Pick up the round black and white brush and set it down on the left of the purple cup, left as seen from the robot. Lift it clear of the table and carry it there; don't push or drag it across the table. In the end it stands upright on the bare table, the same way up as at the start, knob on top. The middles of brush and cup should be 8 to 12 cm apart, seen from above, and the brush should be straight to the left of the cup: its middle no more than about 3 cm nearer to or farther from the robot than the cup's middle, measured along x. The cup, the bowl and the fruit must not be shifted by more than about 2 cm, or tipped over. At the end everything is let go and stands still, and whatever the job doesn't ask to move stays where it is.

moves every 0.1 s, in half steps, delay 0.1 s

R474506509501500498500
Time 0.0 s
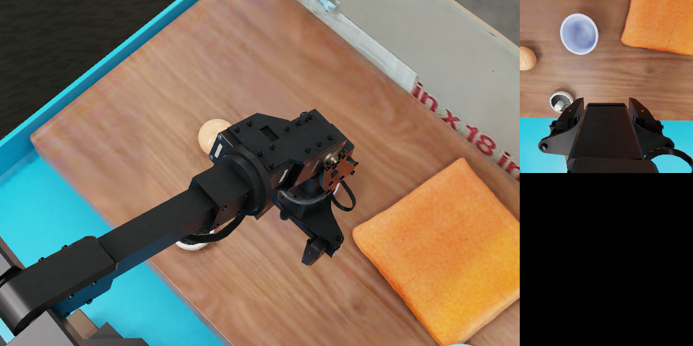C566 R509689318492600496429497571056

R445512517501500498500
R427516522503498497500
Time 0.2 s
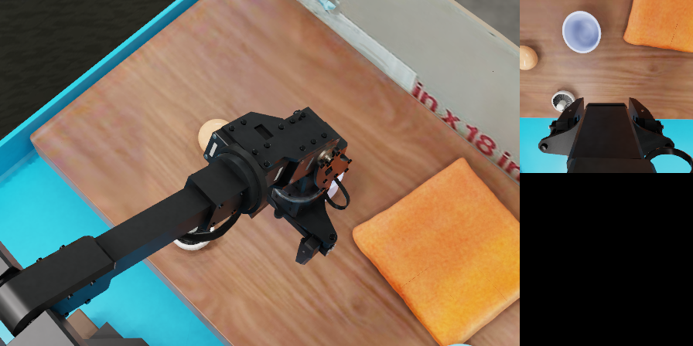C566 R506690319492600496430498571056

R430516525505498495500
R448512516
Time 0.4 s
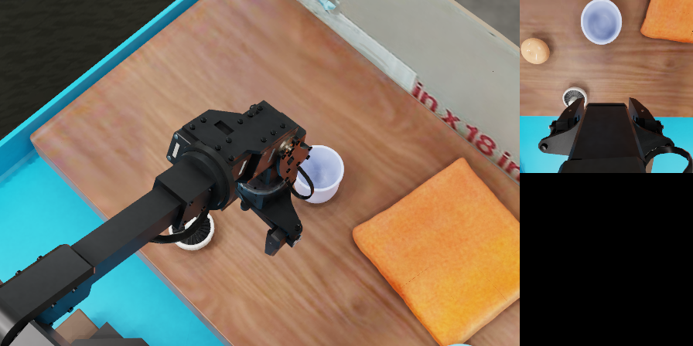C566 R500691322494600497430498571056

R456514512
R459516511501500498500
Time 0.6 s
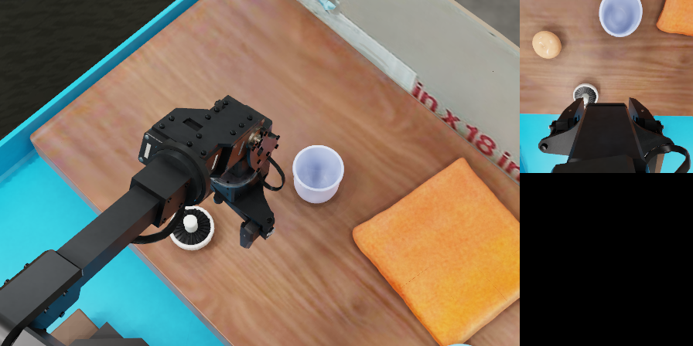C566 R495692324495600497429498571056

R461516509
R469512506501498498500
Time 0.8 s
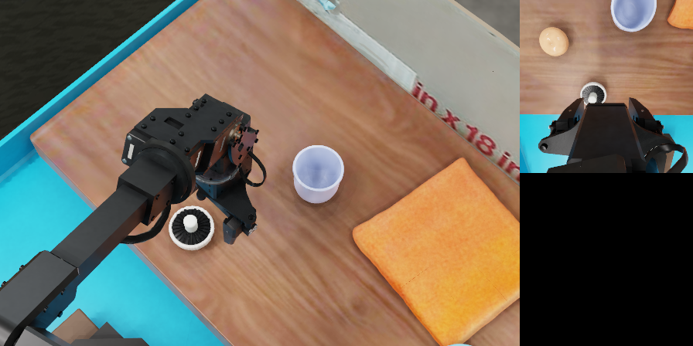C566 R491694325496600498430499571056

R476510504
R484510500
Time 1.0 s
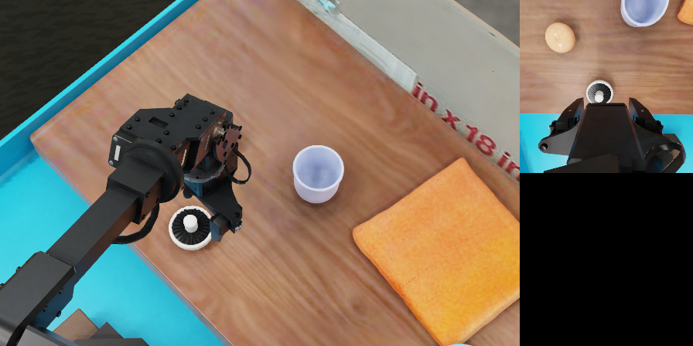C566 R488695326497600498429499571056

R489512499501498498500
R489514499
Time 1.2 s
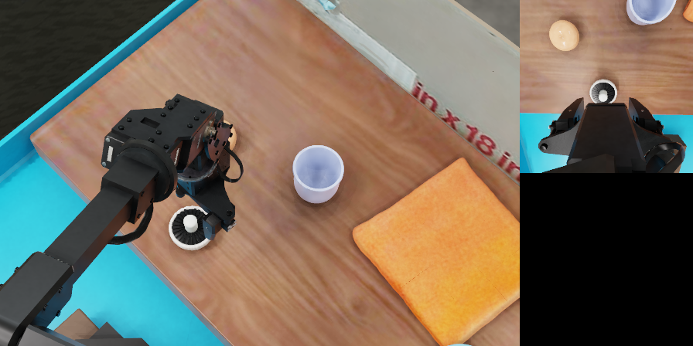C566 R487696327497600499429499570056

R489514499499500498500
R489516497
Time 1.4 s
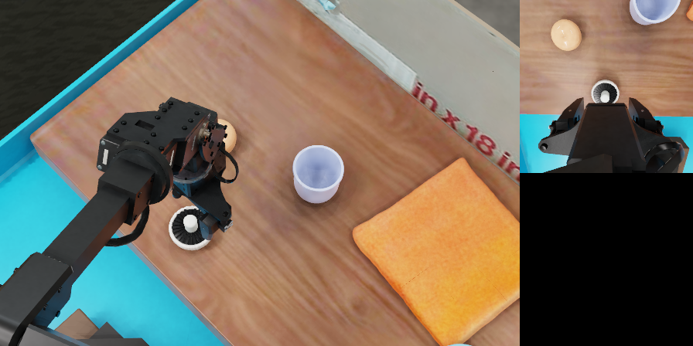C566 R486697327498600500429499570056

R489514499499500498500
R495510497
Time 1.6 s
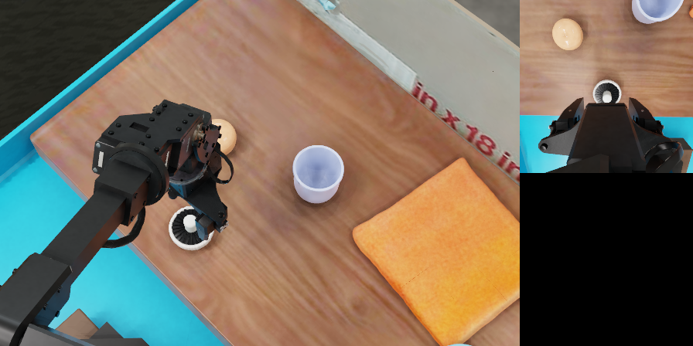C566 R485698327499600501429499570056

R496506495
R496506495
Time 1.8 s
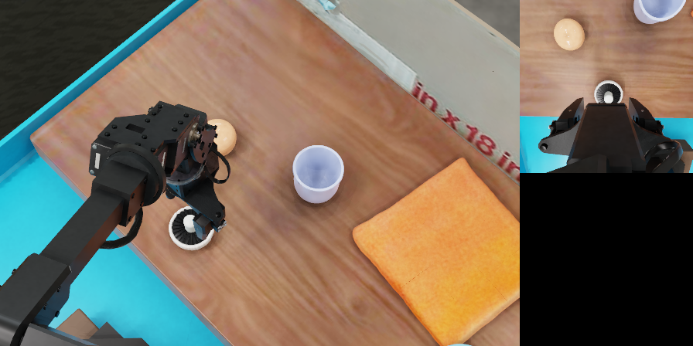C566 R485698327500600502429499570056

R498504494
R499504496
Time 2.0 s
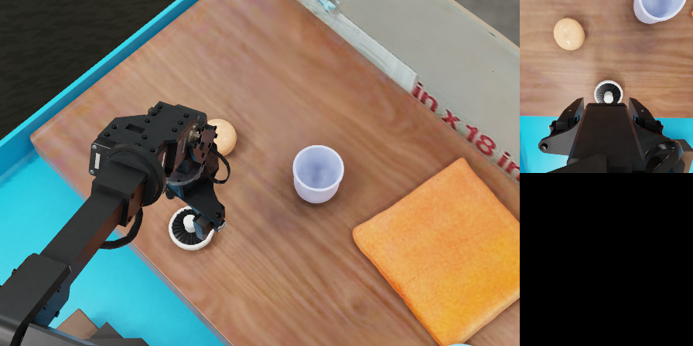C566 R485698327500600501429499570056

R499504496
R499504496
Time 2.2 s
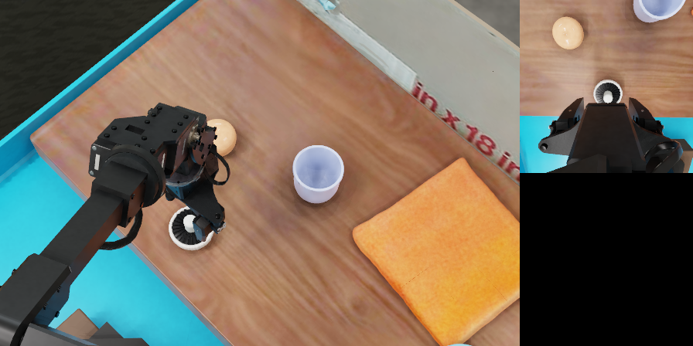C566 R485698327500600501429499570056

hold
hold
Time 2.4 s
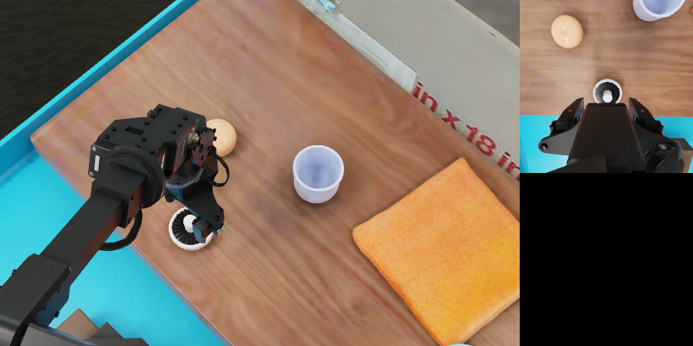C566 R485698327500600501429499570056

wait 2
R502520499
R506542500
R506544498
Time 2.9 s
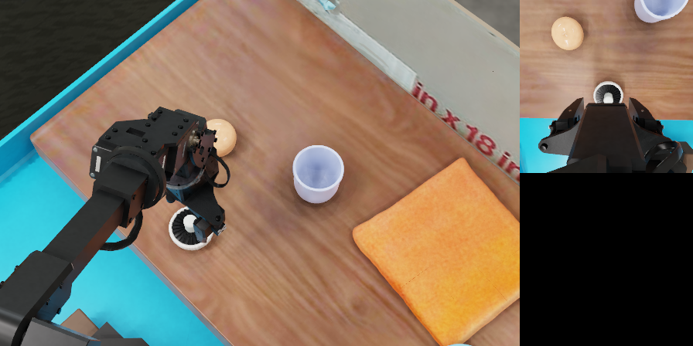C566 R485701327500600502429499570056

R501536498
R501518498498500501460
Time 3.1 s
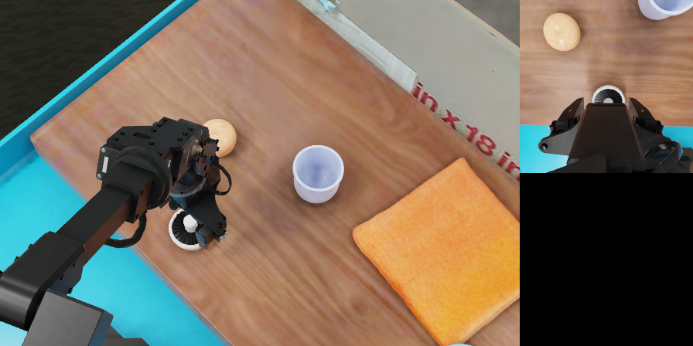C566 R485705327500600501429499570056

R501506496498500501460
R502500499500500500464
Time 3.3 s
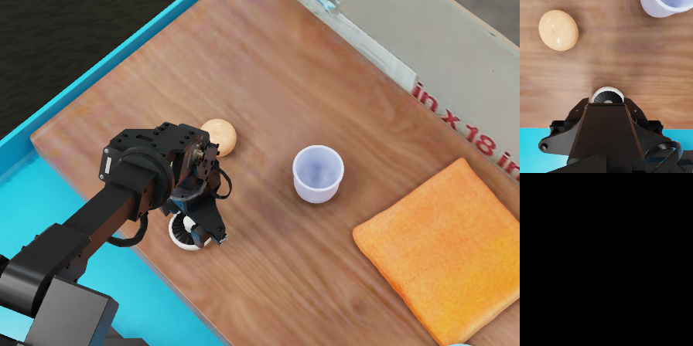C566 R485707327500600501429499570033

R502500499500500500483
R502500499500500500494
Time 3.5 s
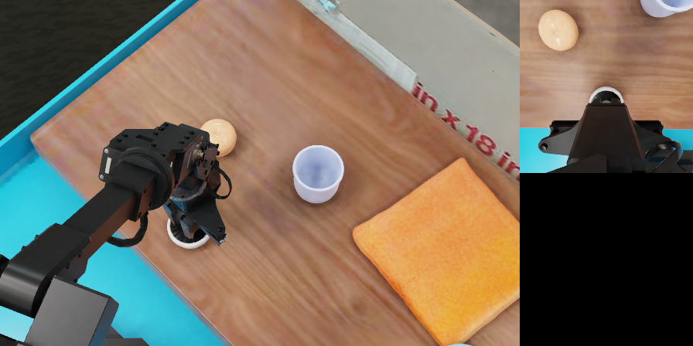C566 R485707327500600501429499570013

R502500499500500500494
R501500498500500500494
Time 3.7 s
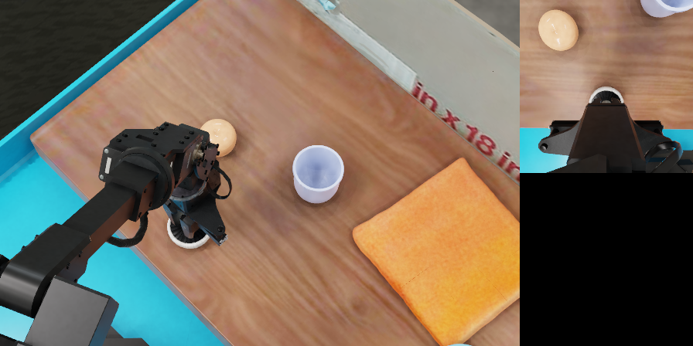C566 R485707327500600501429499570013

R502484499
R502470499
R502452501
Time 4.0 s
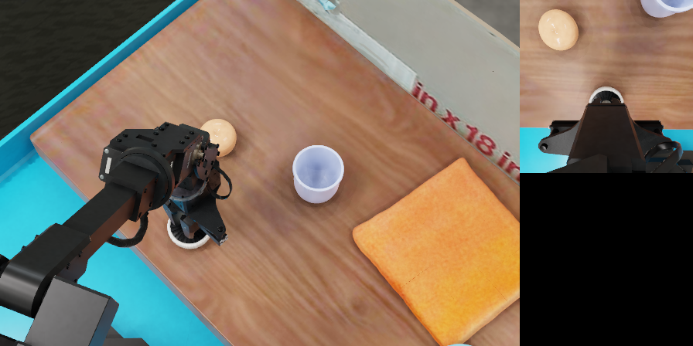C566 R485706327499600499429500570013

R502434506
R503452512506500498490
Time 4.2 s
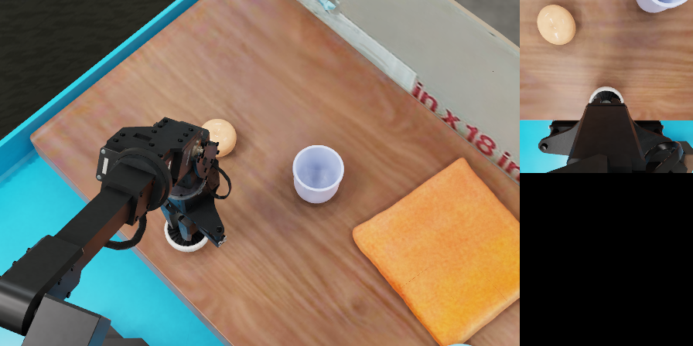C566 R485702326499600498429501570013

R503478510
R499492504
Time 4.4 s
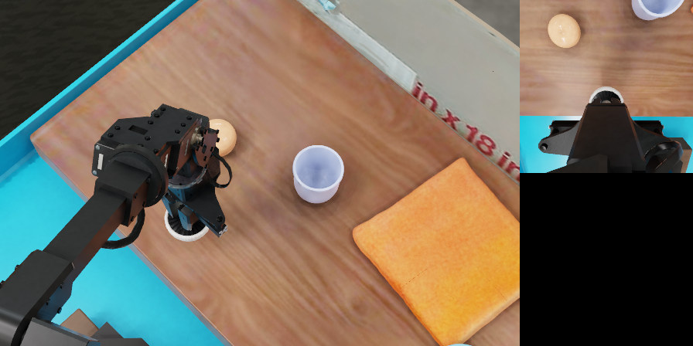C566 R485699326499600499429500570013

R501492504
R501490504
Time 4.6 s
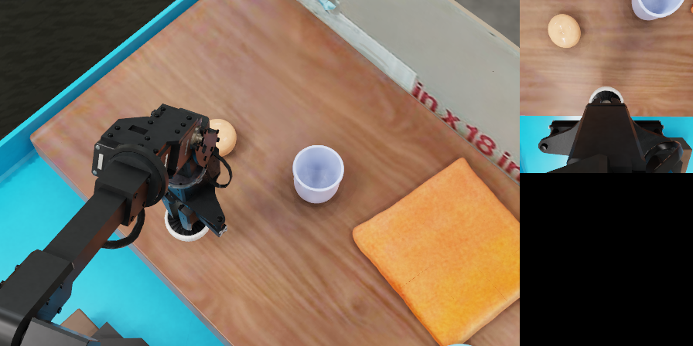C566 R485699326499600499429500570013

R499492504
R499496502
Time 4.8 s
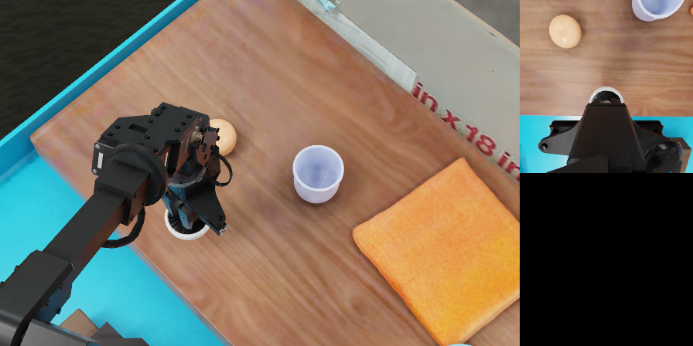C566 R485698327499600499429500570013

hold
hold
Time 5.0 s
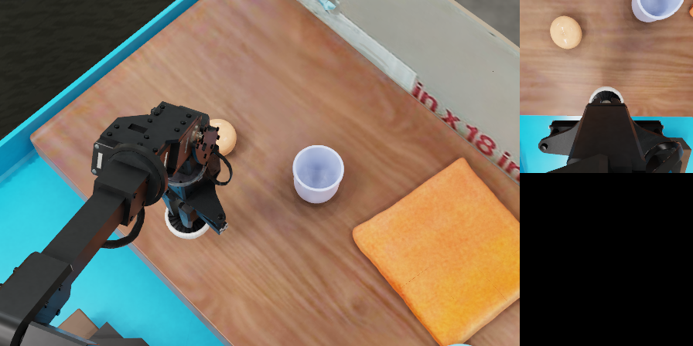C566 R486698327500600500429500570013

R517488524
R533478547
R531484539
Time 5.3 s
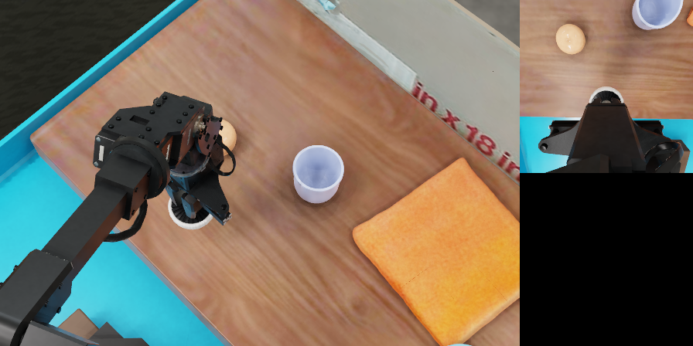C566 R488695330501600502428499570013

R530500535
R539502545
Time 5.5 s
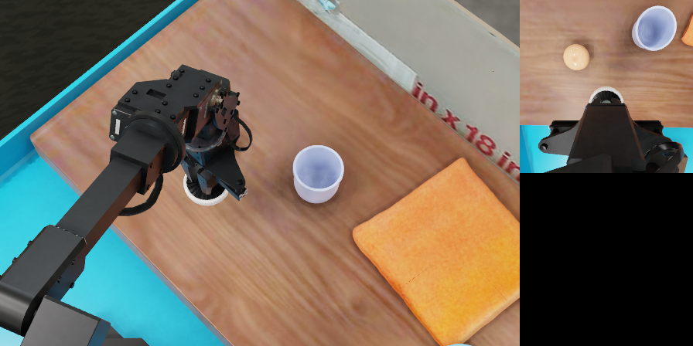C566 R491693334501600502428499570013

R542504547
R536508550
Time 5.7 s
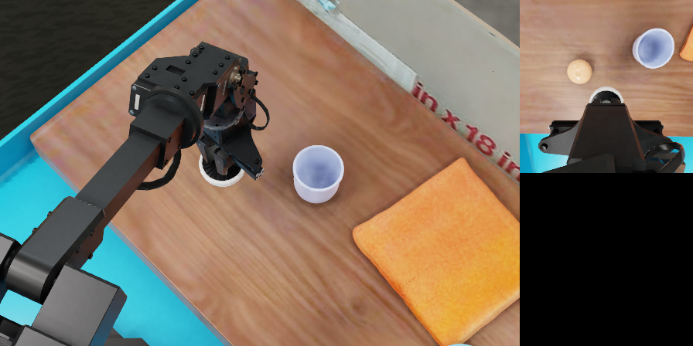C566 R495693339501600502428499570013

R534510557
R529512554
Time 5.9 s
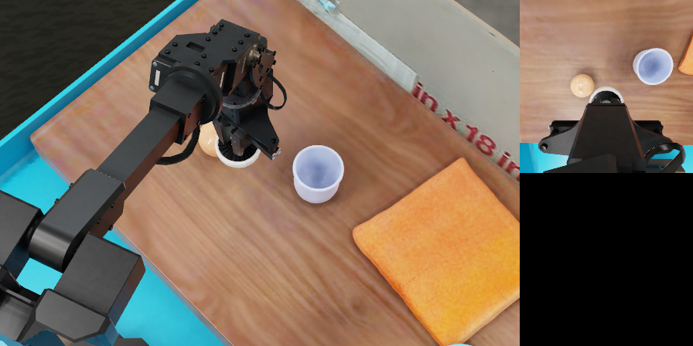C566 R498692345501600502429499570013

R523522554
R518530557
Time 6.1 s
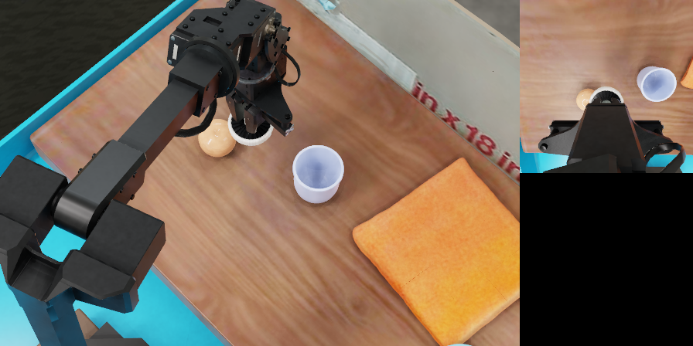C566 R501693351501600502429499570013

R512532553
R505524528
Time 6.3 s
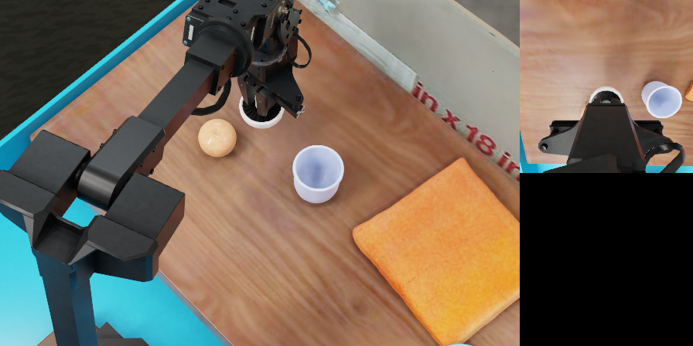C566 R504695356501600502429499570013

R499530511
R497538505
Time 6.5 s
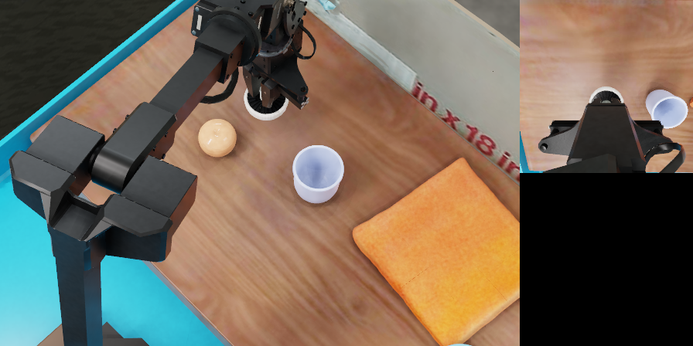C566 R504696358501600502429499570013

R497542503
R497538503
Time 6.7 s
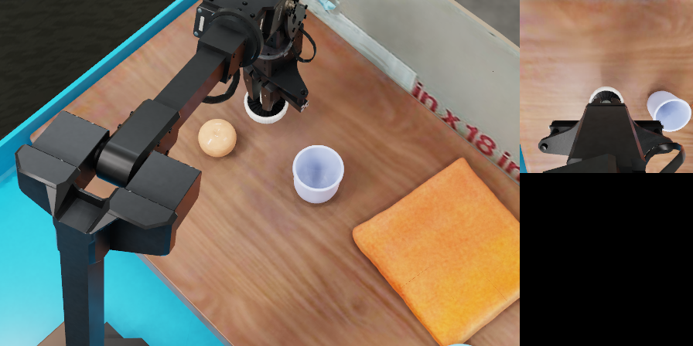C566 R504699359500600501429500570013

R496528499
R495528495
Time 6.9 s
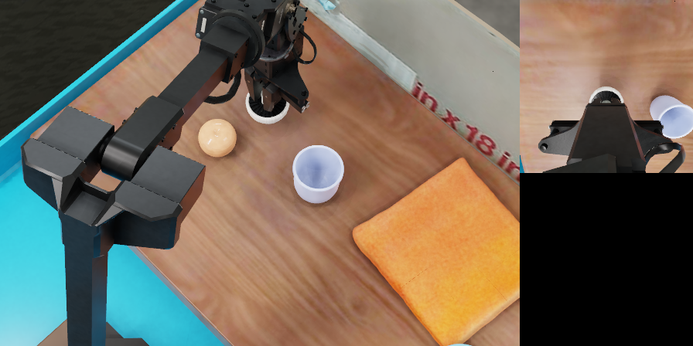C566 R505701360501600501429499570013

R493526498
R495530497
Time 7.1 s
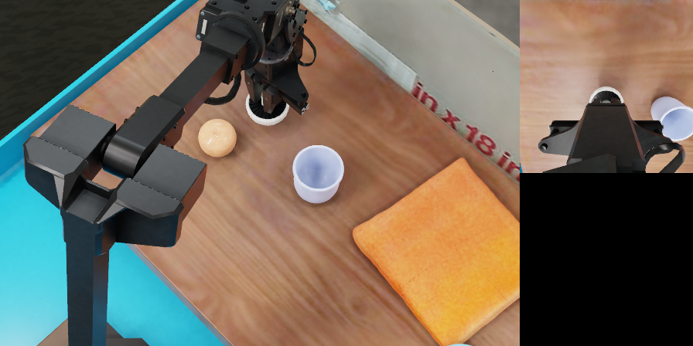C566 R505702360501600502429499570013

R495530495
R493530496
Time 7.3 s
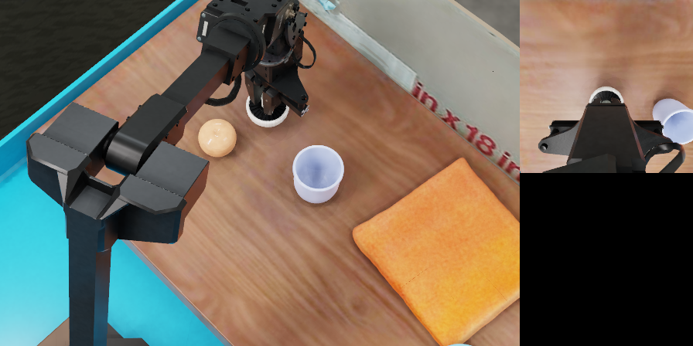C566 R505703360501600502429499570013

R495526495
R493520496
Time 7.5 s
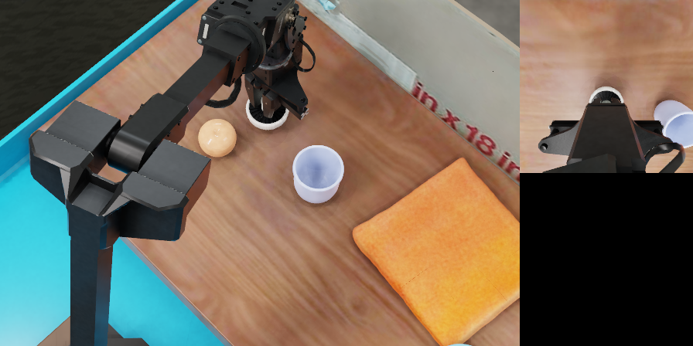C566 R505705360500600501429499570013

R493516496
R495514495
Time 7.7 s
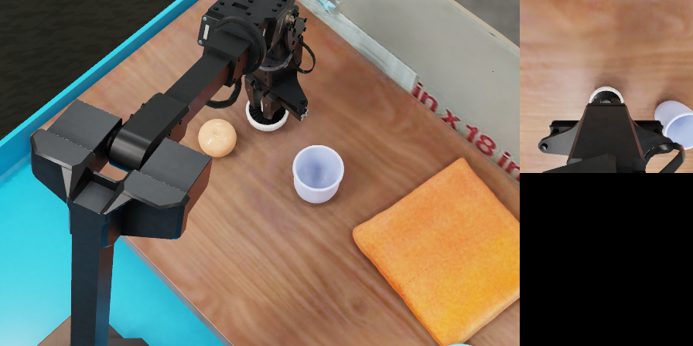C566 R505705360500600501429499570013

R495512495
R495514495
R497510497
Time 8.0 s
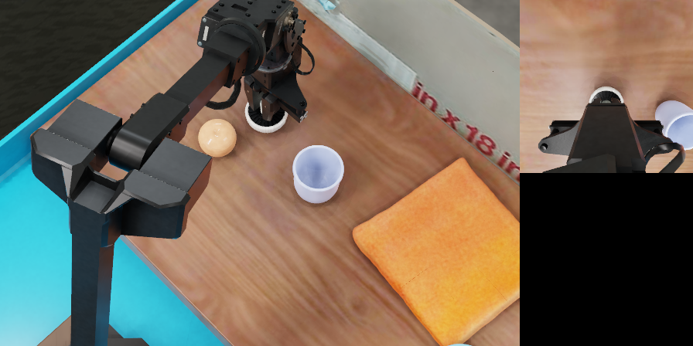C566 R504706359500600501429500570013

R498506499
hold
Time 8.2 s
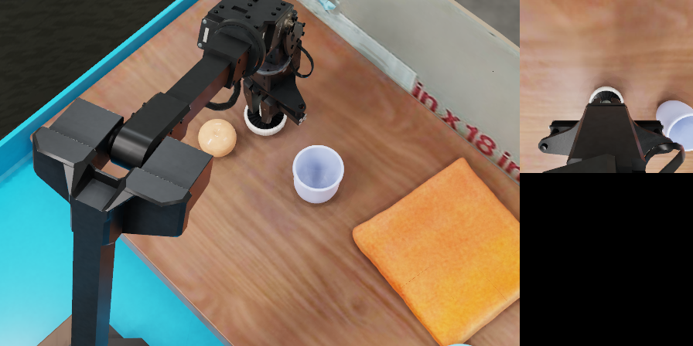C566 R504707359500600500429500570013

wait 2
R500500500502500499540
R499500498500500500540
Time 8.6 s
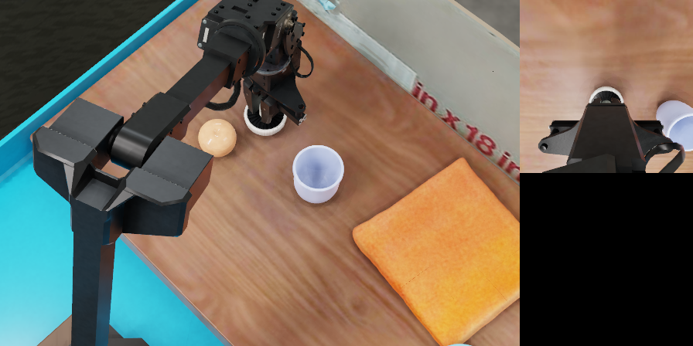C566 R504707359500600500429500570017

R499496498500500500535
R501490502500500500515
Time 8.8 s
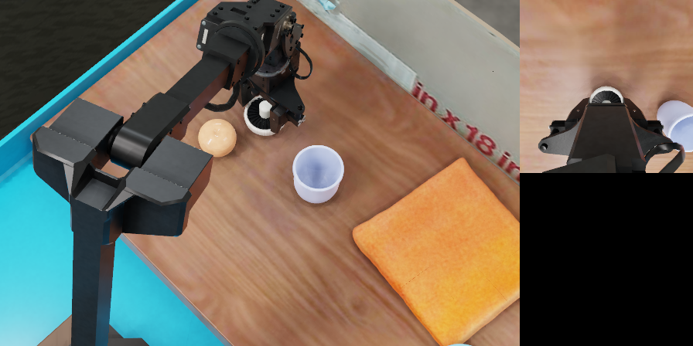C566 R504707359500600500429500570047

R502466499
R501440502
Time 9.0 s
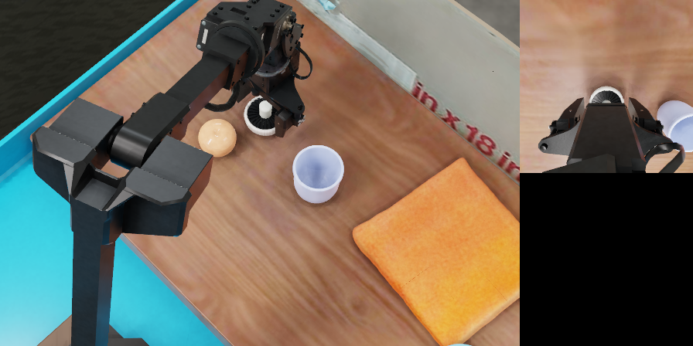C566 R504707359500600499429500570055

R501414504
R505390509507500496500
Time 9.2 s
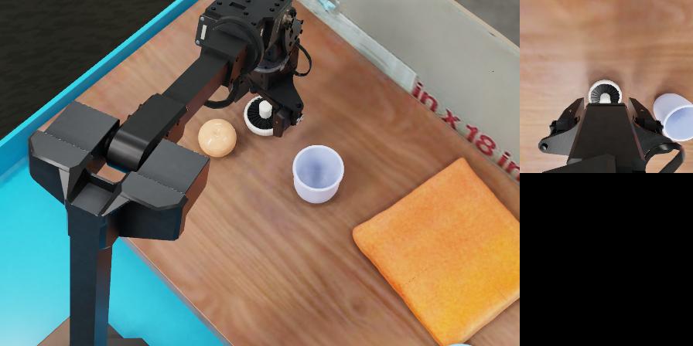C566 R503702358499600497429501570055

R504428507507500496500
R504468505506502498500
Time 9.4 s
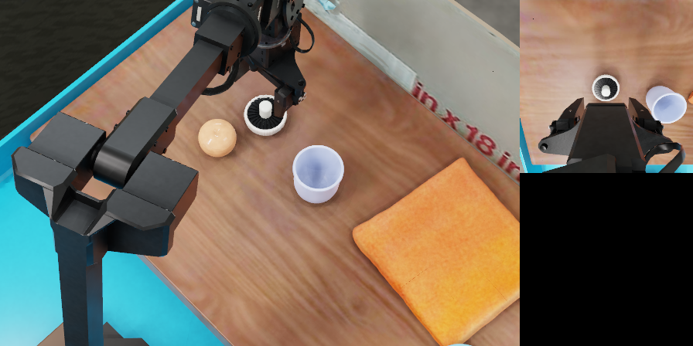C566 R504693359500600499429500570055

R502490501
R502492501
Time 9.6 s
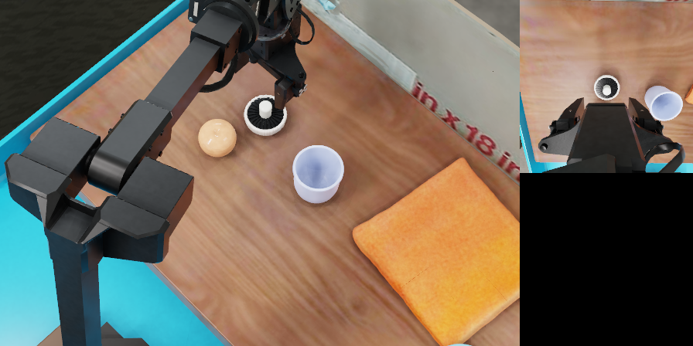C566 R504692359500600500429500570055

R502492501
R504490501
R502494501
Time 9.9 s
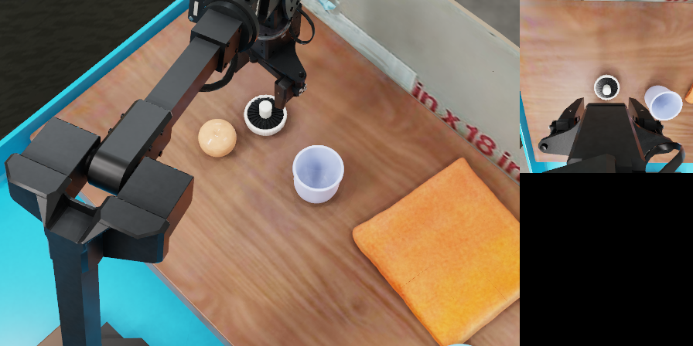C566 R504691359500600500429500570055

R502496501
hold
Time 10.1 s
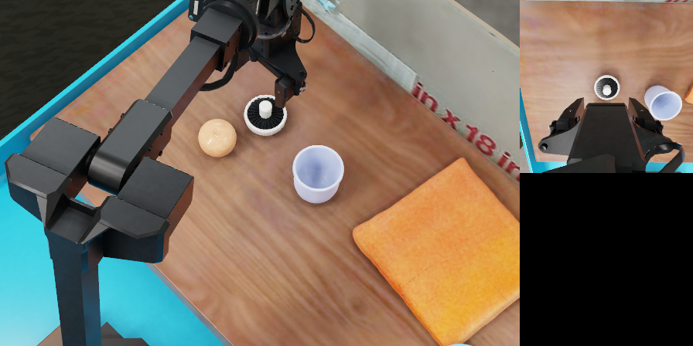C566 R504691359500600500429500570055

hold
hold
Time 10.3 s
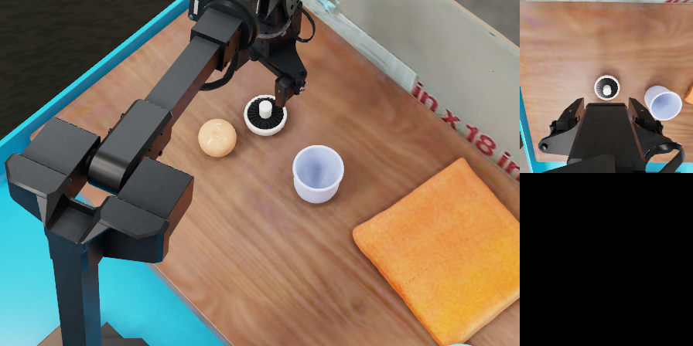C566 R504691359500600500429500570055

hold
hold
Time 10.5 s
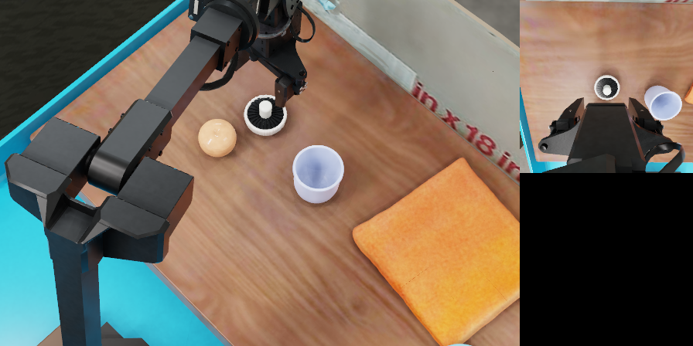C566 R504691359500600500429500570055

hold
hold
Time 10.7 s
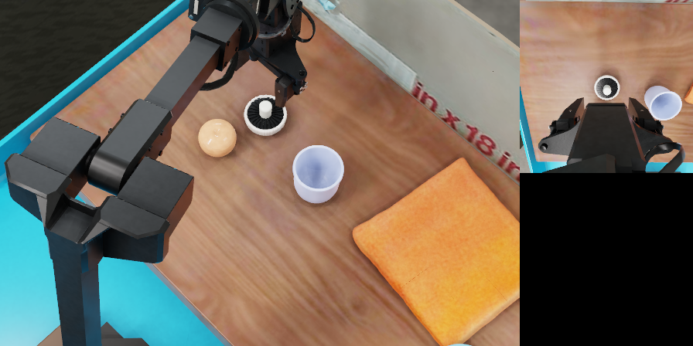C566 R504691359500600500429500570055

hold
hold
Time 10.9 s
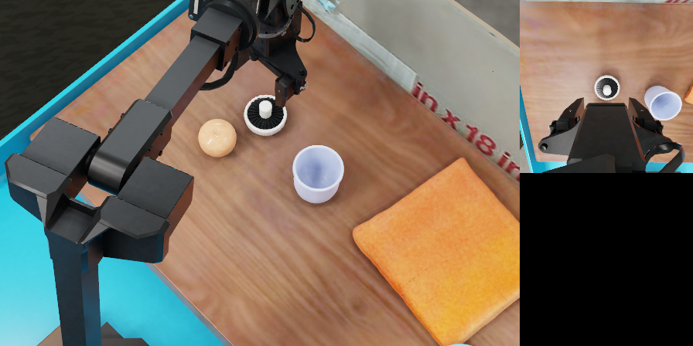C566 R504691359500600500429500570055

hold
hold
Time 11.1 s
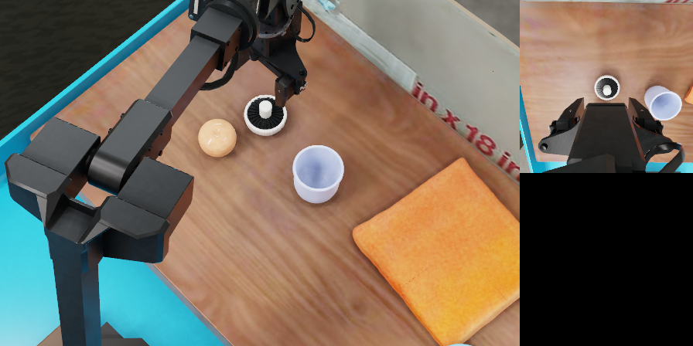C566 R504691359500600500429500570055

hold
hold
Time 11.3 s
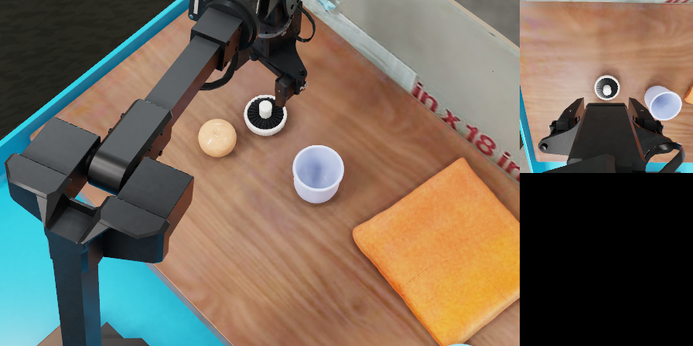C566 R504691359500600500429500570055

done
